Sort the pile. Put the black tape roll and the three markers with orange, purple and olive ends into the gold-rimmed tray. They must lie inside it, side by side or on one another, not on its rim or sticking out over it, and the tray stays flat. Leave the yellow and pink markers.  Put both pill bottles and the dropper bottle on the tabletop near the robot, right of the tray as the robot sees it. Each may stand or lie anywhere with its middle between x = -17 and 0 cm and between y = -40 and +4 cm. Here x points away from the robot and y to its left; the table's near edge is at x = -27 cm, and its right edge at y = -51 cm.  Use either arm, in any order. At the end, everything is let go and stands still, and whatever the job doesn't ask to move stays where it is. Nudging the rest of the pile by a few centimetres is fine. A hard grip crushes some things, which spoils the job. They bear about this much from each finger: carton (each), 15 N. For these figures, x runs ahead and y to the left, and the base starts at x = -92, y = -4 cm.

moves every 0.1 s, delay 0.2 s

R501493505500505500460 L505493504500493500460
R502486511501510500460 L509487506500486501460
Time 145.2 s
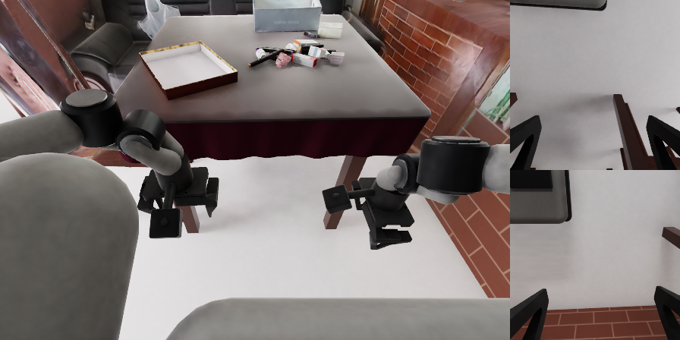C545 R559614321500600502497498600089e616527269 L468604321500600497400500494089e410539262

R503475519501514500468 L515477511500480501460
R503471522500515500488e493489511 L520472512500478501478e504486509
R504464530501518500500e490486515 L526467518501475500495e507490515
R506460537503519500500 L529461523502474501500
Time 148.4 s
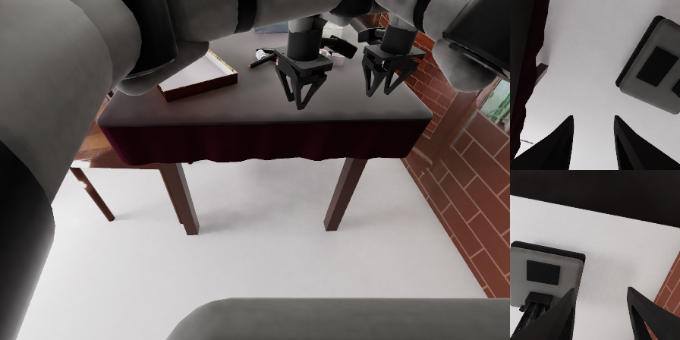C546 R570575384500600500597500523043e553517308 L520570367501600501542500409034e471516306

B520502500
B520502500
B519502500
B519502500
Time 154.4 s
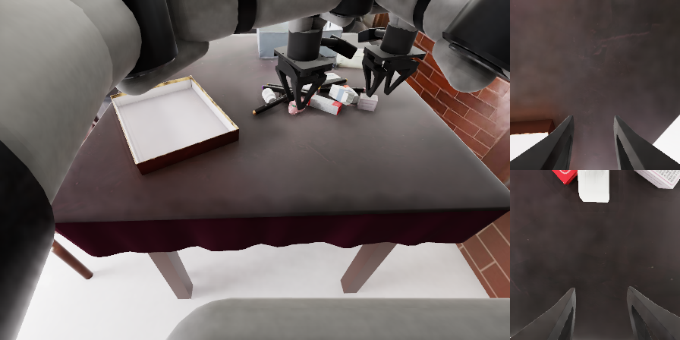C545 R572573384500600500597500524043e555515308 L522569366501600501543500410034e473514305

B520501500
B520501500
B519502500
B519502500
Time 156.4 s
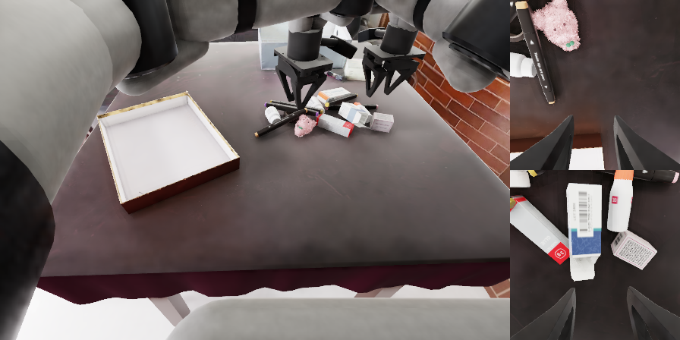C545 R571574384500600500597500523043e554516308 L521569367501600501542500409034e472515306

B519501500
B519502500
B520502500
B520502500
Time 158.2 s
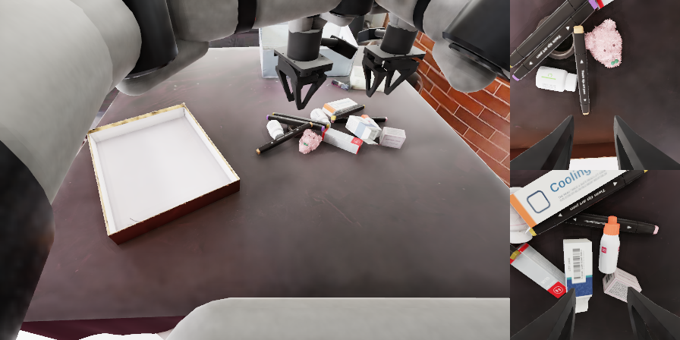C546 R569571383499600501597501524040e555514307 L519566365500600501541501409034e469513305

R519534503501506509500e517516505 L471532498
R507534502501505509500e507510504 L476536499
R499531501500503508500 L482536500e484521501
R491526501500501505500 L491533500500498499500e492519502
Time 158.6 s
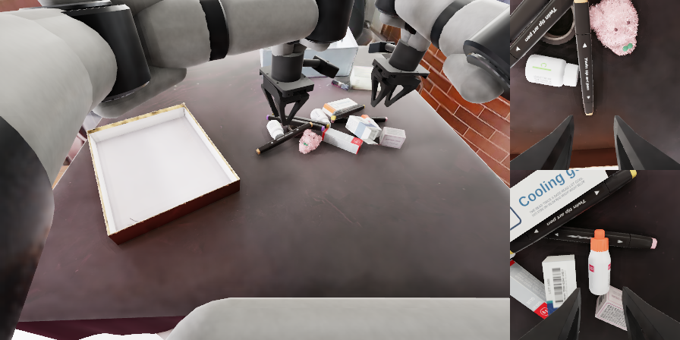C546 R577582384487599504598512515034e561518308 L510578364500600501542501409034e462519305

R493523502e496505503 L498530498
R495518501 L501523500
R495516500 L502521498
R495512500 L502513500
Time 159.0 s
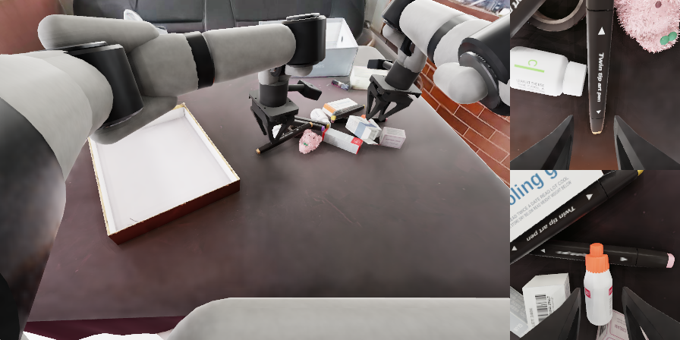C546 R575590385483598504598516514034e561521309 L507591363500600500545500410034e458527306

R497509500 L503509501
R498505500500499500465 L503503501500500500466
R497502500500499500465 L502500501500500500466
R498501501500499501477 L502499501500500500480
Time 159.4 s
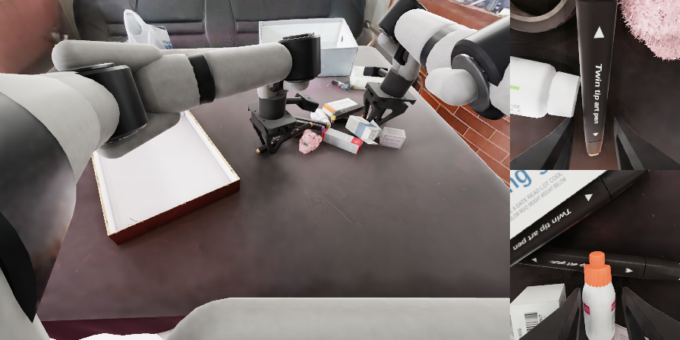C546 R574594385483599504598516514024e560522309 L507595363500600500544500410020e458531306

R498501501500499501478 L500499501501500500487
R499502500500500501478 L500499501501500500487
R500502499500500500478 L500499501500500500487
R500495499 L500492501
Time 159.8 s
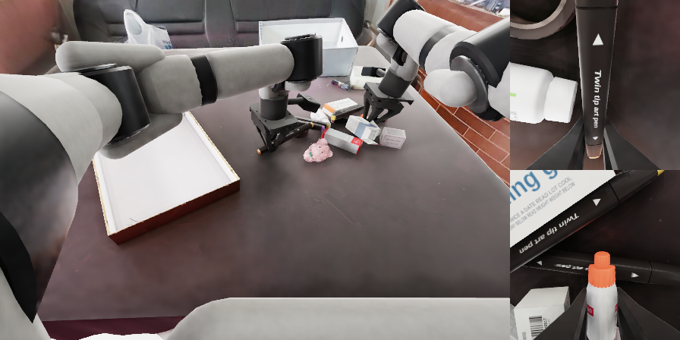C546 R573594385482598504597517515023e560522310 L508595363500600500544500410014e458531307

R500488500 L500486501
R500475500 L500476500
R501465501 L500470499
R501462500 L496471497
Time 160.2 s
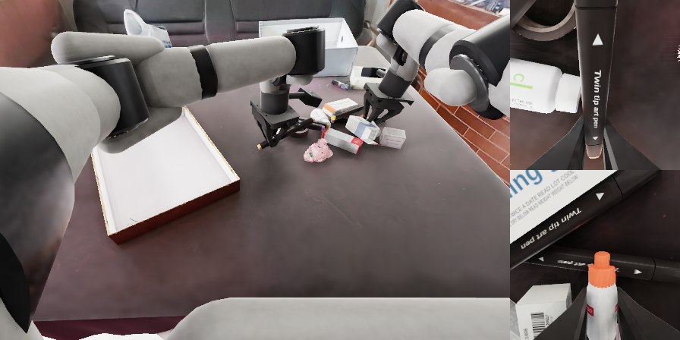C546 R573592384482598502597518515023e559520309 L508590364500600501544501410014e458527306

R501467496 L492474496
R501480496 L492487495
R498489501 L497497495e497491497
R496495503 L501501496e500495498
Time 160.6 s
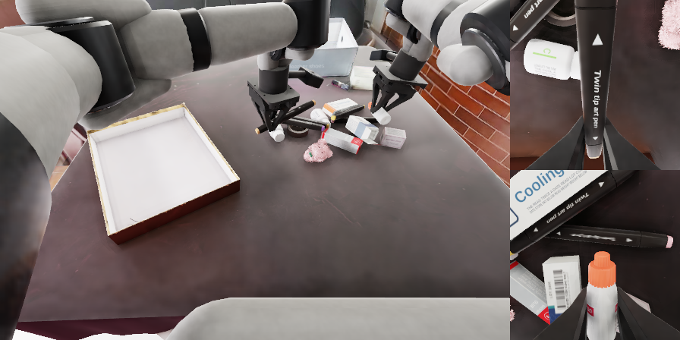C546 R574581382482598503598517513023e557514307 L506580363500600501544501410014e458520305

R498498502
R498498502 L498500501
R498498502
hold
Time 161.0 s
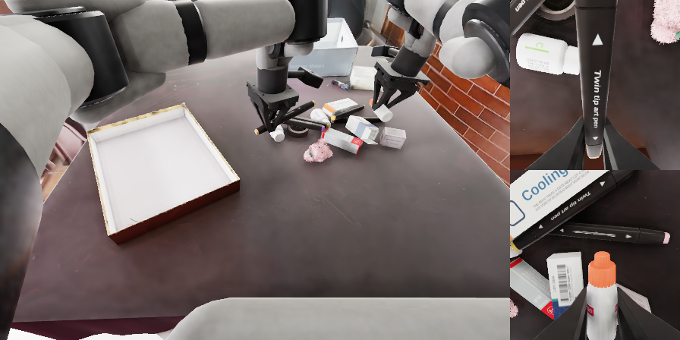C546 R574580382482598503598517514023e556512307 L506580363500600501544501410014e457518304

hold
hold
R501498502e501500500
R505493506503500501490e507501499
R508488510505499503490e516502498
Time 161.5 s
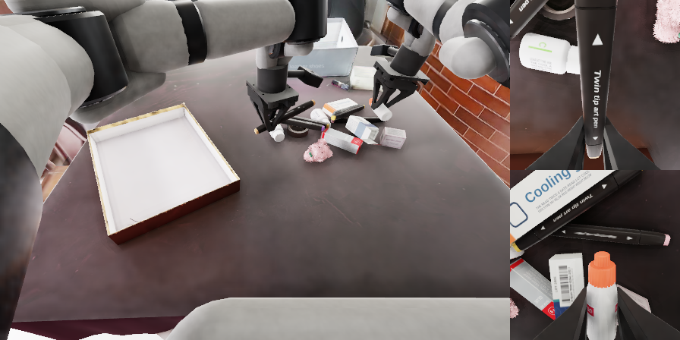C546 R574579383483598504598516515023e558513307 L506580363500600501544501410014e457518304

R514482511506499504490e525504497
R518478510507498504490e532506495
R514483505505496505490e535507493
R513490497502494505490e537510492
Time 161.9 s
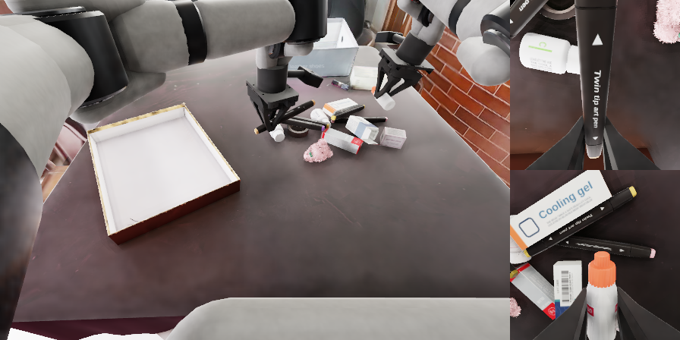C546 R575571388476596513595520523023e567514305 L506580363500600501544501410014e457518304

R509497487499492506490e539509488
R503504477496491507490e540508485
R500511469494492507490e538507483
R498516462491492506490e535506482
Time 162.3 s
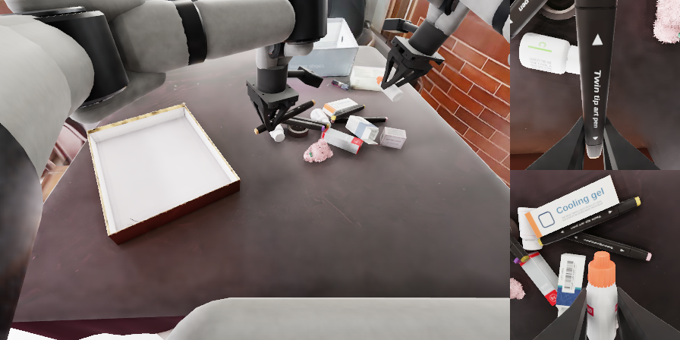C546 R575570383467594507589529536023e580517301 L506580363500600501544501410014e457518304

R498519459490493505490e529505482
R497517461490494506490e524503484
R499513468492496505490e518502487
R501508479494499503490e511501492
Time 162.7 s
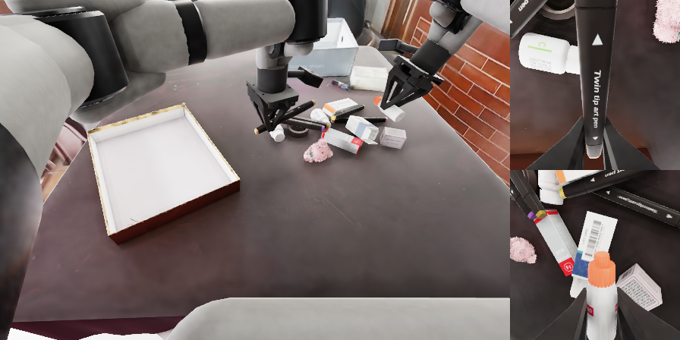C546 R572576370460591493582539541023e589519296 L506580363500600501544501410014e457518304

R501503490e505501496
R501501497
R502500499
R503501500
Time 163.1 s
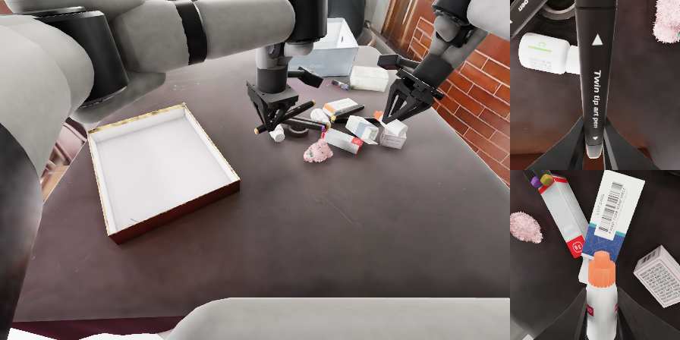C546 R572578364458590487580544540023e593519293 L506580363500600501544501410014e457518304

R503500500
R502500500
hold
hold
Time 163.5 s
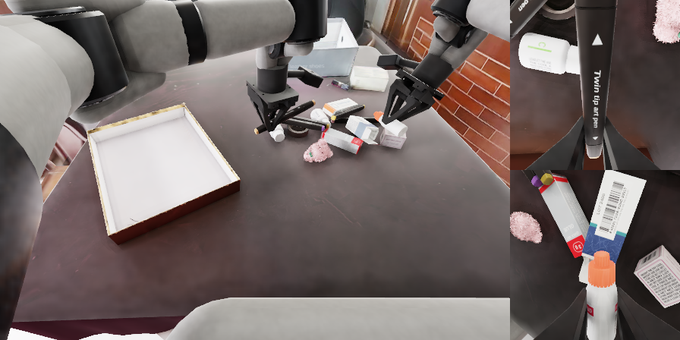C546 R572578364458590487581544540023e594519292 L506580363500600501544501410014e456518304

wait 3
R502501491502496498490 L488499493
R504502482504493495490 L476499486500500502490
R506503470505490494490 L455500477499499503490
R509504462506489493490 L442500471499499504490
R511506455506488492490e532492460 L434499467499498505490
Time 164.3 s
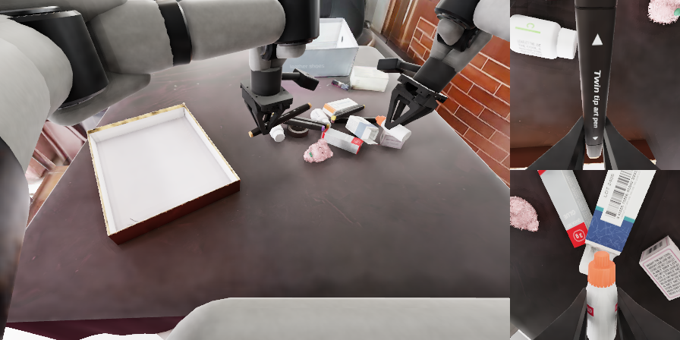C546 R572579358464592488579537549023e600519287 L499580357499600499542500409014e449517300

R512507452506488491490e527486456 L432500466498498505490
R512507456508487491490 L433499465498499505490
R510505461509485491490 L434497466499499505490e465474450
R509512465507486491490 L440499468499499505490e474474451
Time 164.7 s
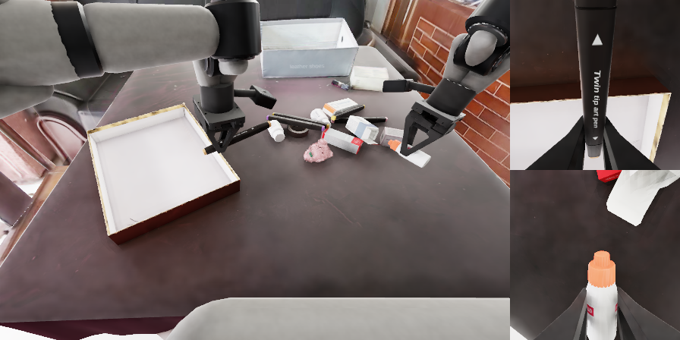C546 R576581338479597492570521568023e611516270 L471581341492600495543499410013e430511284

R507515469507487491490 L445499472500499505490
R504518478506487492490 L457508480501499504490
R503519483506488493490e499489482 L467519485500500504490
R502518493506490495490e498493490 L481527492500500504490
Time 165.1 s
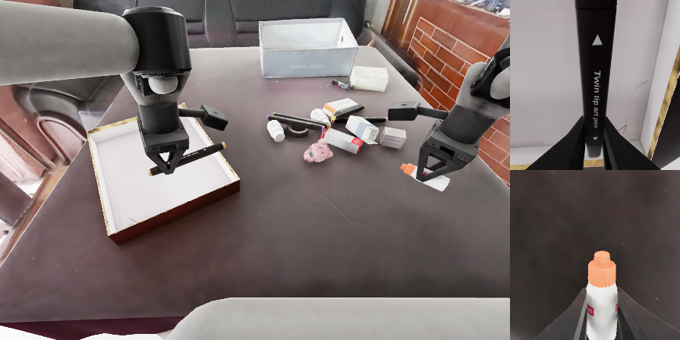C546 R578586328490599497559508580023e615513260 L453582330487599493545499410013e422506272

R501512500505493496490 L492528495
R501504509506495497490 L499521500
R497507502 L500515502
R497506500500499500522 L501507503500500500521e503501505
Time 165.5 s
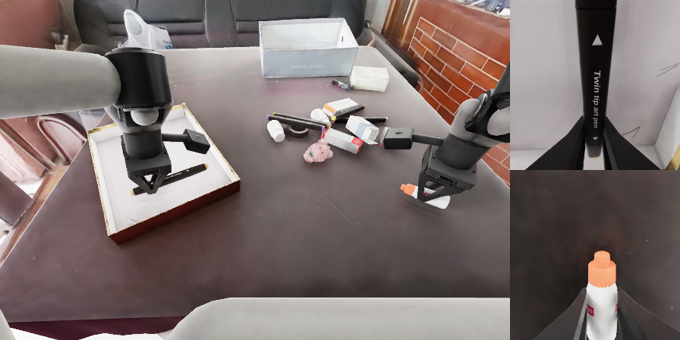C546 R580592326497600502552500586023e615511257 L448593327484598492544500410013e420508269

R498504501500500500522 L501503503500500500521e504497504
R497502502501499500520e497496501 L500500503501501501519
R498501501e497495500 L500500503
R497497503
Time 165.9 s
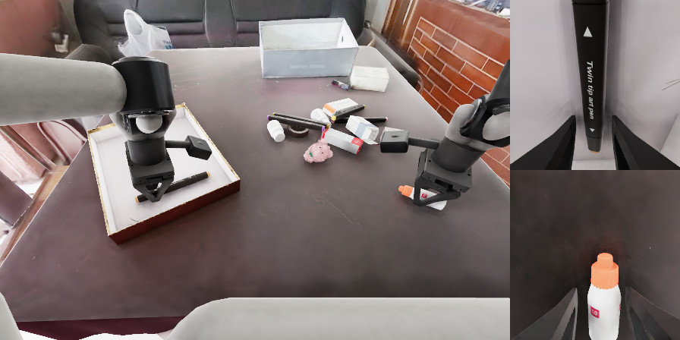C546 R579595325497600501551500586043e615512257 L448594328484598492544500410032e420509270

R497497504
R497498503
R498499501
hold
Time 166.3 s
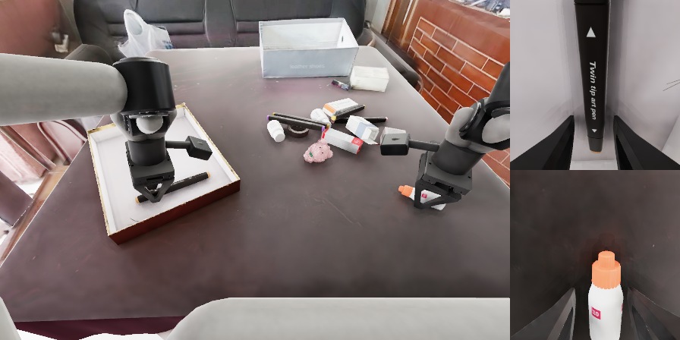C546 R579595325497600502551500586043e614511257 L448594328484598492544500410033e420509270

hold
hold
hold
hold
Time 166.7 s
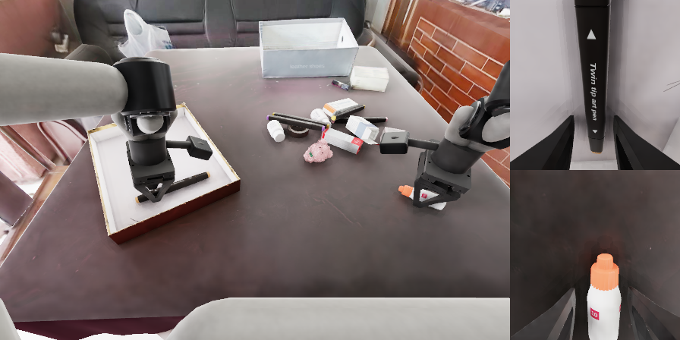C546 R579594326497600503550499586043e614510257 L448594328483598492544500410033e421507270

R499495500 L500486500
R500490500 L500473500
R501483500 L511457509500501499500
R501479500 L521450518501503499500
R503473500 L540466530501508499513
R506470500 L554484538501513498513
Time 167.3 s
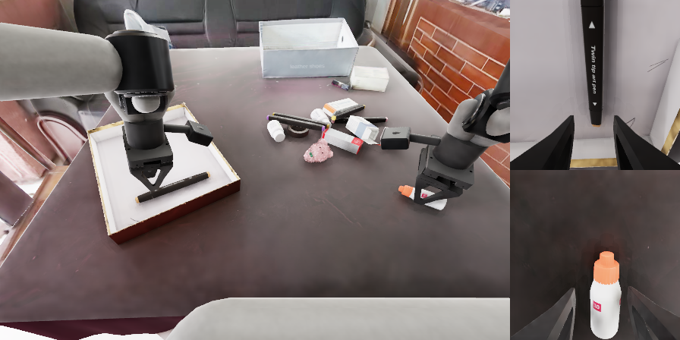C546 R578588326495600502550501587043e613508255 L453580333484598493541500409035e425504273

R513469497 L562498539499516496508
R520470494e494481474 L562500539499517495500
R528476491e494482468 L559500539500518495500
R532481490 L559500538499519495500
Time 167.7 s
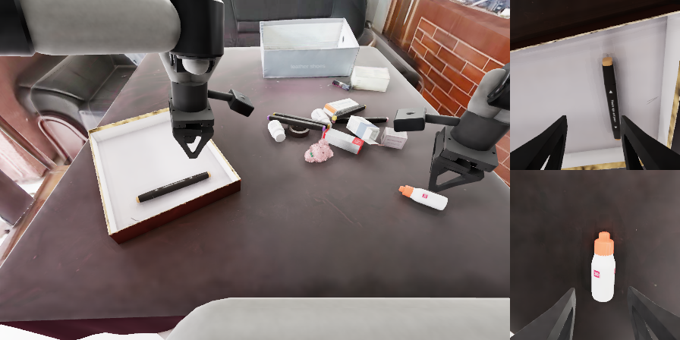C546 R581579324496600502549501587043e612504249 L473577347487599496524500403045e435503284

R535487490 L560500538499520496500
R534493486 L560500538499520496500
R532496486 L560500536499520495500
R530495488 L559500535499519495500
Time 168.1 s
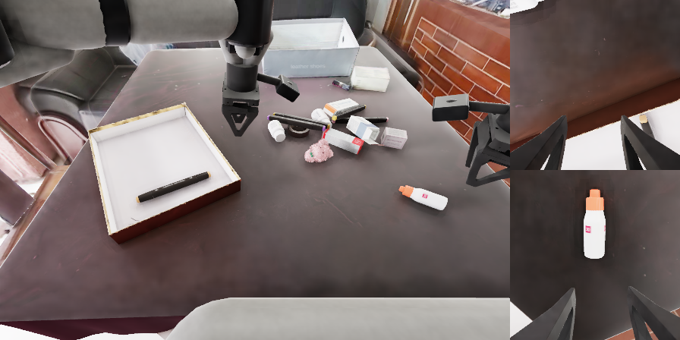C546 R592574320496600503549499587043e611499238 L495577364492600500496500400045e449508296

R526495490 L552501531499517496500
R524496490 L548502527498517496500
R520496491 L538501520498515496500e538508509
R518497492 L530501515499512497500e534504506
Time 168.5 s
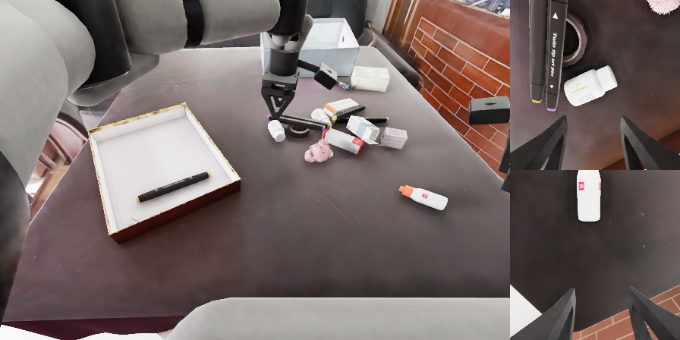C546 R601572316496600503549499587043e609498231 L516577378498600502470501405045e464514304

R514498494 L521499509499507498500
R512498494 L515498508500503499500
R508499496 L507498503
R505500498
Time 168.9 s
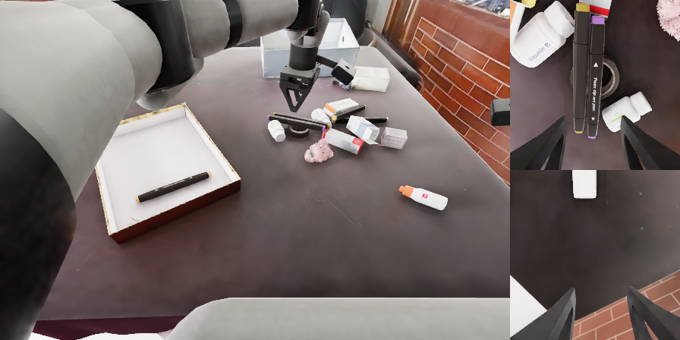C546 R607571314496600503550499587043e608497227 L526577384501600502459502409045e474516306

R503500498 L499500498
R503500498 L498500498
R502500499 L498500499
R502500499
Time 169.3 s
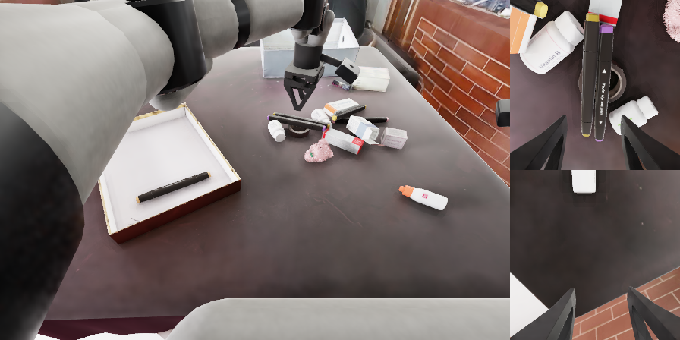C546 R607571314496600503550499587043e608497227 L526577384501600501459502409045e476516306

R502500499
R502500499
hold
hold
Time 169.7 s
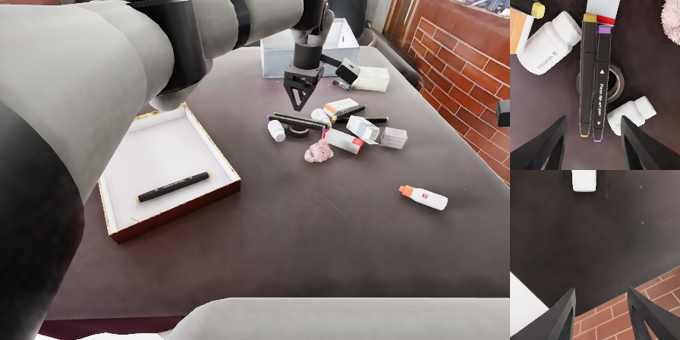C546 R607571314496600503550499587043e608497227 L526577383501600501459501409045e476517307

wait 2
L500512500500501500500
L500525501500503500500
L500532501500504500500
L500530501500503500500
L502522500
L502515500
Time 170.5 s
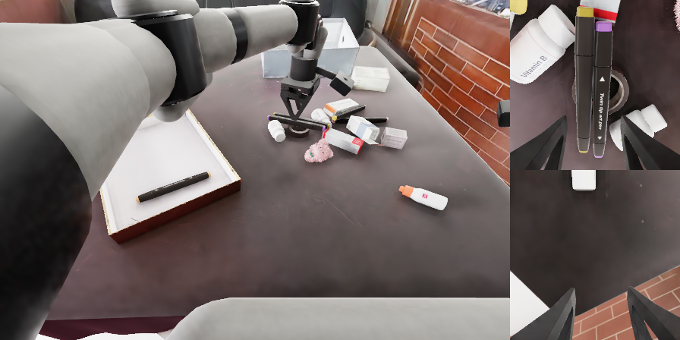C546 R608571314496600503550499587043e608497227 L525587384501600499456500410045e476521307

L501508501501501500460
L501504501501501500460
L501502501501500500468
L501501501501500500474
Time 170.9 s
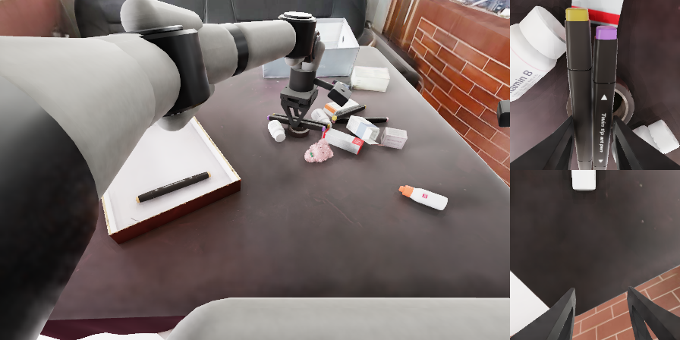C546 R608571314496600503550499587043e608497227 L525590384501600499456500410027e476523308

L501501501501500500474
L502501501501501500476
L501501501501501500476
L501501500500500500475
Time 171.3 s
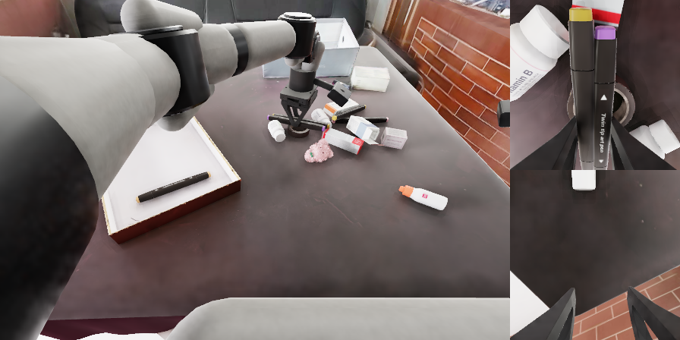C546 R608571314496600503550499587043e608497227 L525590384501600500455501410026e476523308

L501495500
L501488500
L500480500
L499475500e502482496
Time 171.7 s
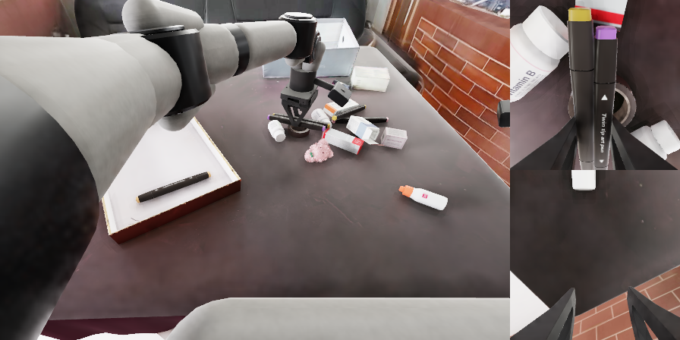C546 R608571314496600503550499587043e608497227 L525590384501600500455501410026e476522308

L497474498e498480495
L491475497
L491485498
L494493499
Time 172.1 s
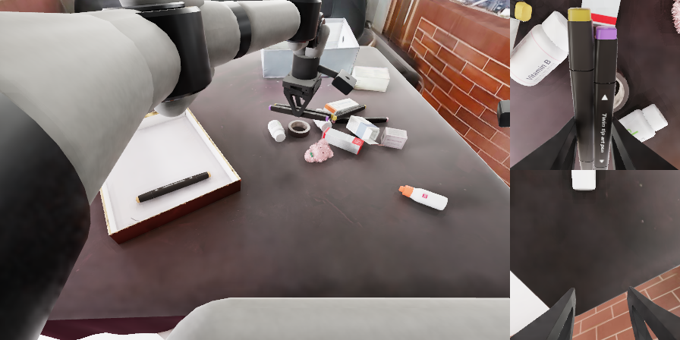C546 R608571314496600503550499587043e608497227 L525581384502600501455501411026e477517306

L498498498
L499499497
L500499497
hold
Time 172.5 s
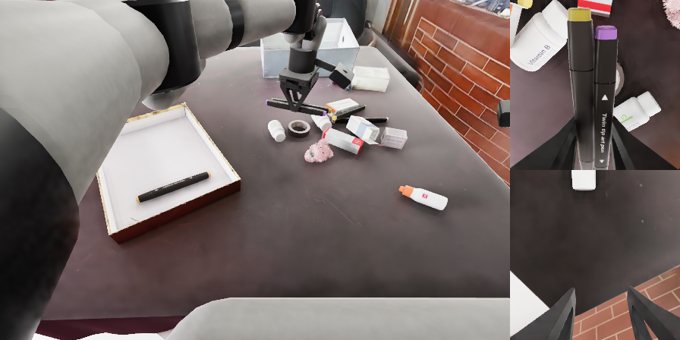C546 R608571314496600503550499587043e608497227 L524580383501600501455501411027e475516306

hold
hold
hold
hold
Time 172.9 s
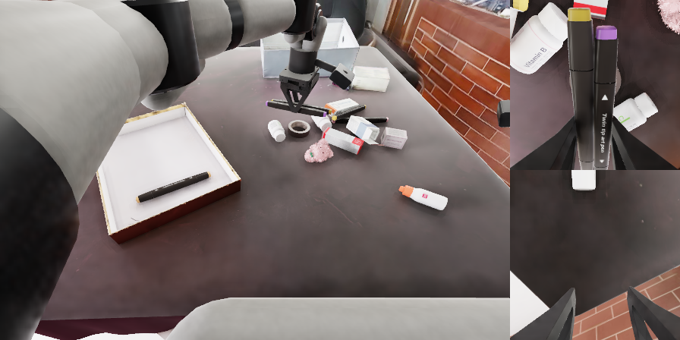C546 R608571314496600503550499587043e608497227 L524580383501600500455501411027e472515305

hold
L487500494501497500490
L474499488501494500490
L451499484501490501490
L437497482502488501490
L428497478502486502490
L428496476502485502490
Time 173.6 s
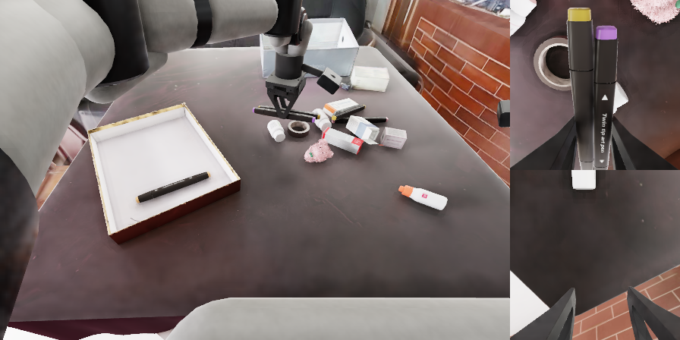C546 R608571314496600503550499587043e608497227 L510580375500600499464499407027e460511301

L429496475502485501490
L430497475502485501490
L429498475502485501490
L430497475502485501490
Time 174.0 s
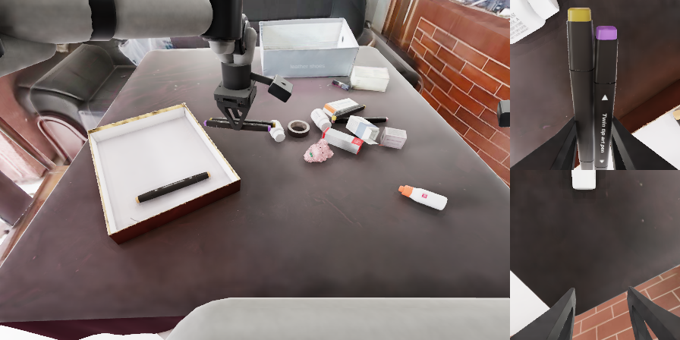C546 R608571314496600503550499587043e608497227 L482580363499600499484499401027e441504289

L436499477502485501490
L441501479502486502490e473499467
L455512483502488502490e479505478
L465524487501489501490
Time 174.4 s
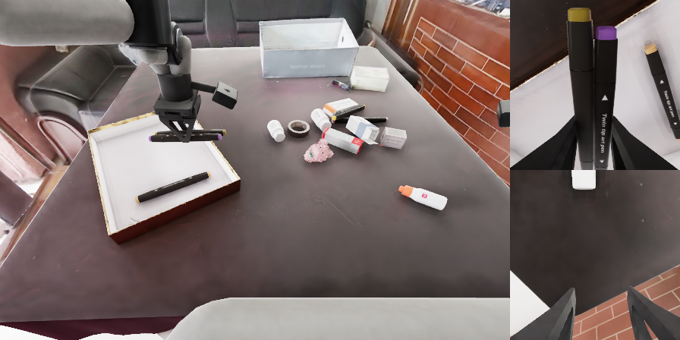C546 R608571314496600503550499587043e608497227 L457580353497600499504499400027e430501276

L480530494501492501490
L492531496500494501490
L500524499
L501518501
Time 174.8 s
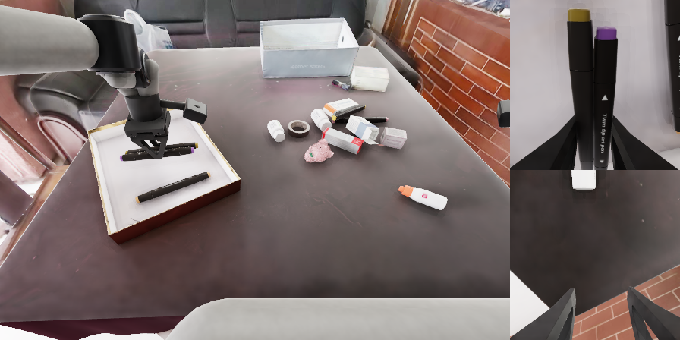C546 R608571314496600503550499587043e608497227 L447589349495600500517501401027e425503272

L500511502501501500520
L500506502501501500520
L500502502501500500518
L499502502
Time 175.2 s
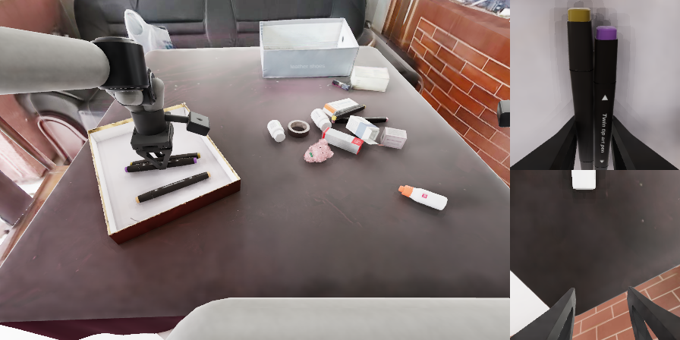C546 R608571314496600503550499587043e608497227 L448594349496600500517500401042e425506274

L500502502
hold
hold
hold
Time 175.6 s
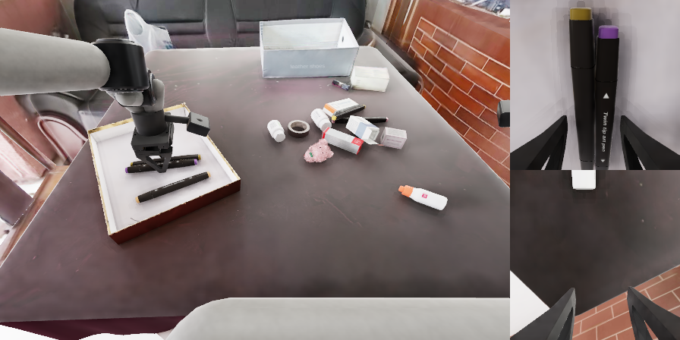C546 R608571314496600503550499587043e608497227 L448594349496600500517501401044e425505274

hold
L499486500
L500472500
L514456506500503500500
L527449512500505500500
L550466522501509499522
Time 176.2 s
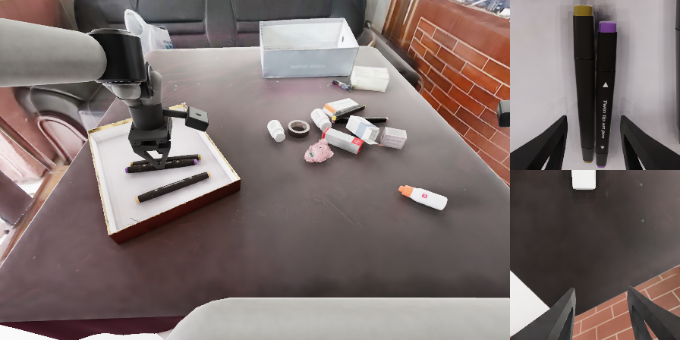C546 R607571314496600503550499587043e608497227 L450584350496600499516500401044e427503275

L564486527501512499522
L569502525499514499513
L569505523498515500500
L568501526499516499500e531519538
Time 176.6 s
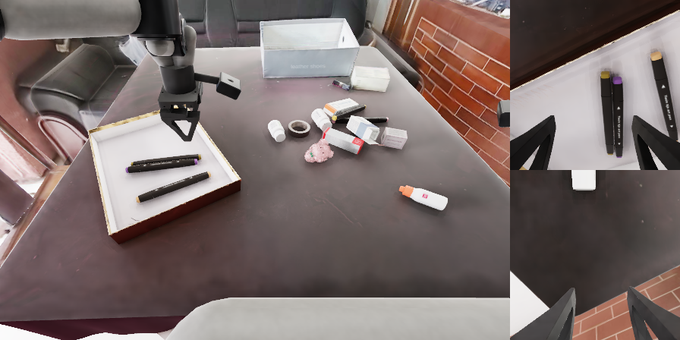C546 R608571314496600503550499587043e608497227 L470578359498600501503501400065e434502282

L570500526499517499500e535521536
L569504524499517499500
L568506523499517499500
L562502521499517499500
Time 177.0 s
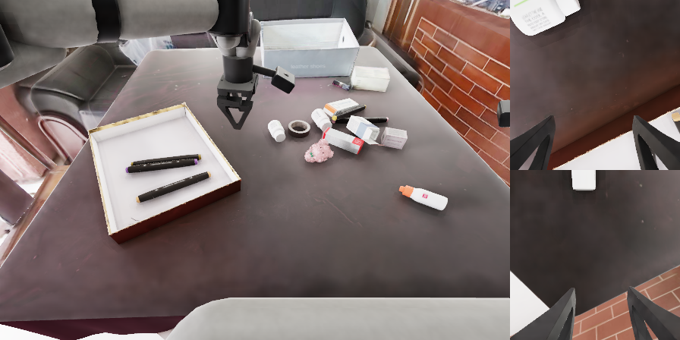C546 R608571314496600503550499587043e608497227 L496578370499600501482501402065e448509296

L556500519499516499500
L544501514499513499500
L535502510499511500500
L524501506499508500500
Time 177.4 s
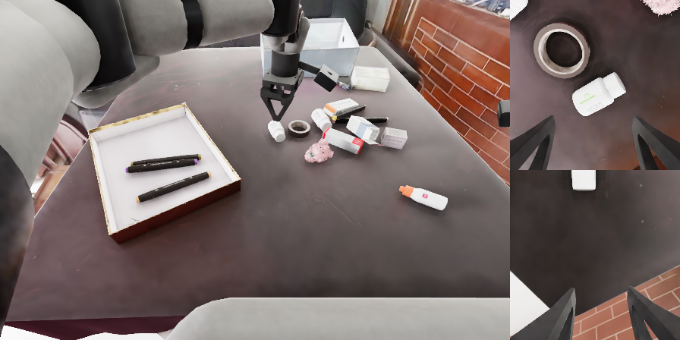C546 R608571314496600503550499587043e608497227 L518579379501600501462502408065e464514304

L515499505500504500500
L507499502e511496500
Le506495499
L500498500
